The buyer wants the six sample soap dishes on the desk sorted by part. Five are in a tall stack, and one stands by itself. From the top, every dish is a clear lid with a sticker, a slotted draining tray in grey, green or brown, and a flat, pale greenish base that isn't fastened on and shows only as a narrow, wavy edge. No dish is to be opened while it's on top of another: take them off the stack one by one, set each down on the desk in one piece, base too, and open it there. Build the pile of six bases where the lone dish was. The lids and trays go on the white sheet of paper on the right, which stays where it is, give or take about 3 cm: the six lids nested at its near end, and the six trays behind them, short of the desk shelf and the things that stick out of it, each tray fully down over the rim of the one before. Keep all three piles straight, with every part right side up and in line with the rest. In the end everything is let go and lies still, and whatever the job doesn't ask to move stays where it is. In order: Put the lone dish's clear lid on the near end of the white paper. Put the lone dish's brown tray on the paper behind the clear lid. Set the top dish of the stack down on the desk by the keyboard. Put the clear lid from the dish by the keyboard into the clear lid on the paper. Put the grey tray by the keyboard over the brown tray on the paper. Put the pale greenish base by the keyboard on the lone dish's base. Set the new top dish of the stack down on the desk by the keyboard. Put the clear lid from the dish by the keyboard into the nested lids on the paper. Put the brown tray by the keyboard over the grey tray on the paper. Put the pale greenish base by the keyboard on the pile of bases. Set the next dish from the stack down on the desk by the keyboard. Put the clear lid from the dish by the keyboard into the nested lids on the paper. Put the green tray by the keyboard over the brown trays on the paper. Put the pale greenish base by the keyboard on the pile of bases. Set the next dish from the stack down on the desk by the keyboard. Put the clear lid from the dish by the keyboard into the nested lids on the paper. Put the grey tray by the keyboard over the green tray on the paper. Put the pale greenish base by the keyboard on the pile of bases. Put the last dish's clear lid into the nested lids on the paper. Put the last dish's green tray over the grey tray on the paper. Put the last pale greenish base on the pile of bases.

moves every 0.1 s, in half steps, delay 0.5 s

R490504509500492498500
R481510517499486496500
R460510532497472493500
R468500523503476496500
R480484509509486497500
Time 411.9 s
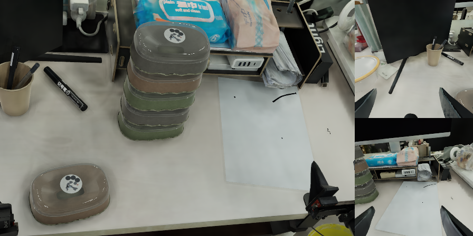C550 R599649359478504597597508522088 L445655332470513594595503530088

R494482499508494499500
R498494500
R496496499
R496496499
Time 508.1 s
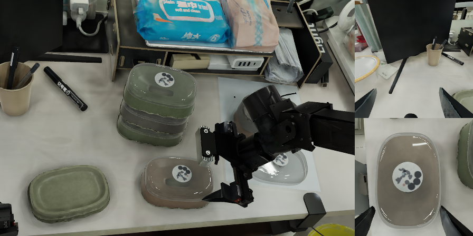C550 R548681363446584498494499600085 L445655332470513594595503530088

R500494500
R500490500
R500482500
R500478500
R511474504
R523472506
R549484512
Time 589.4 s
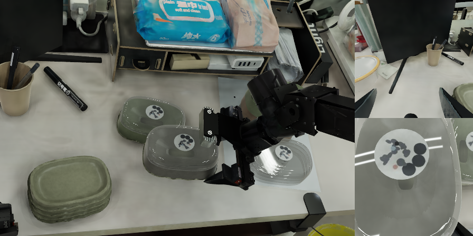C550 R549676368447585501500498600084 L445655332470513594595503530088

R503522496
R505518495
R505514493
R505514493
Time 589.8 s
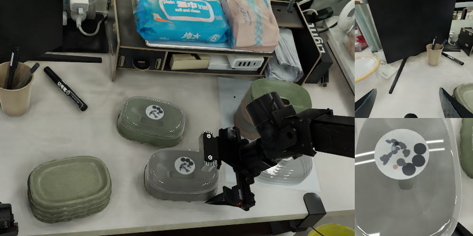C550 R551686364447585500497498600084 L445655332470513594595503530088

R505514493496498497514
R505512493496498497505
R505508495
R503506494
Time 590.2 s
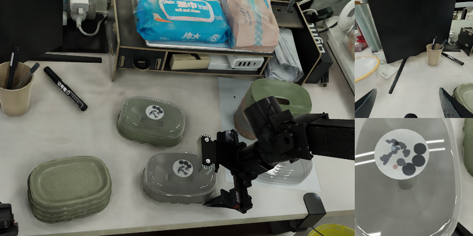C550 R550688364447585500497498600084 L445655332470513594595503530088

R505506497
R503504496
R507502497
R510502500
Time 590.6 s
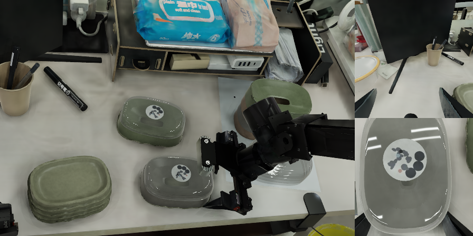C550 R551688364447585500496498600087 L445655332470513594595503530088

R506486499
R504470499
R486454502502498500500
R469448505501496504500
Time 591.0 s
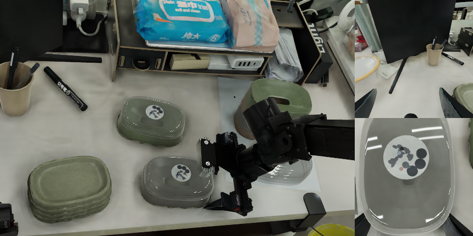C550 R551689363447585499496499600087 L445655332470513594595503530088

R475466502
R490484500
R500496500
R498494502
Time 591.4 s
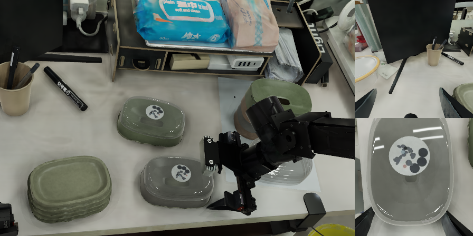C550 R551686363447585498495500600087 L445655332470513594595503530088

R498494502
R498496502
R498496502
hold
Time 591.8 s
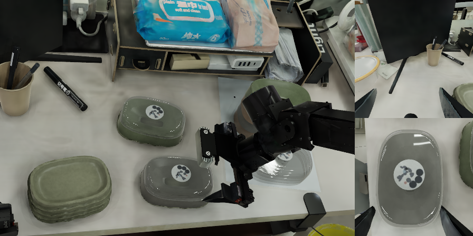C550 R548681363446584497493500600087 L445655332470513594595503530088

hold
hold
hold
R496500501500502500500
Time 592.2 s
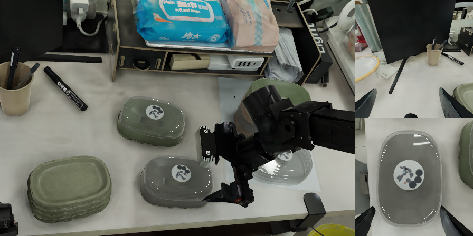C550 R548681363446584497494500600087 L445655332470513594595503530088

R493500503500504500500
R493500503
R497502504
R501502504502502498487
R501502504502502498487
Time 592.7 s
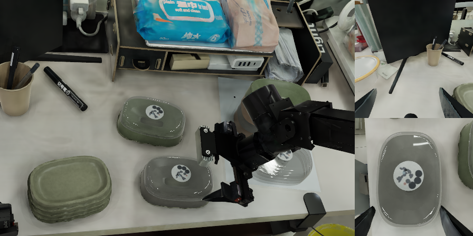C550 R548681363446584497494500600087 L445655332470513594595503530088

R501502504502500498492
R501502504502500498493
R503502505502500498493
R502498502
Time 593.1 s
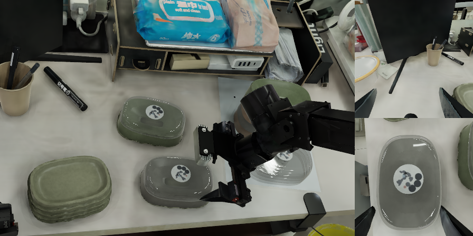C550 R547681363446584497495500600085 L445655332470513594595503530088

R502492502
R502482502
R500474500
R512464500
R524456502
R547464510
